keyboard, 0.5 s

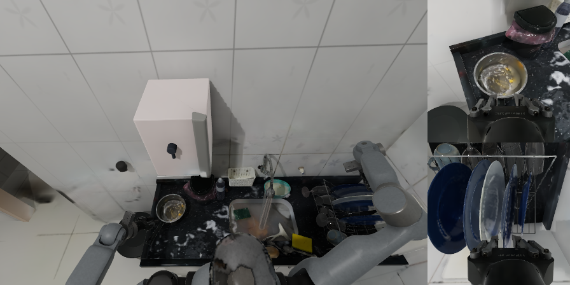R 750 964 512, 45 89 -5, 5 3 100, 28. L -360 1128 422, 33 78 53, 90 -9 -43, 35. Camera 1305, -2 76 65, 100 3 0

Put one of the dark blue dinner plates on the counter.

R> d3 f5 x28
